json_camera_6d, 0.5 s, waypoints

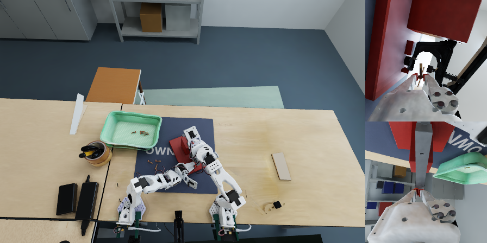R 24 86 794, -41 -33 85, -87 43 -25, 0. L 52 188 837, 83 -32 46, 7 -75 -66, 8. Camera 871, 2 -52 -85
{"right": {"position": [0.024, 0.086, 0.794], "rotation": [0.280, 0.842, 0.461, -0.869, 0.427, -0.252], "gripper": 0.000}, "left": {"position": [0.052, 0.188, 0.837], "rotation": [-0.554, -0.579, 0.599, 0.075, -0.751, -0.657], "gripper": 0.008}}

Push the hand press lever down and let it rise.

{"right": {"position": [0.038, 0.085, 0.729], "rotation": [0.286, 0.847, 0.449, -0.869, 0.427, -0.251], "gripper": 0.000}, "left": {"position": [0.052, 0.188, 0.836], "rotation": [-0.553, -0.579, 0.599, 0.075, -0.751, -0.657], "gripper": 0.000}}
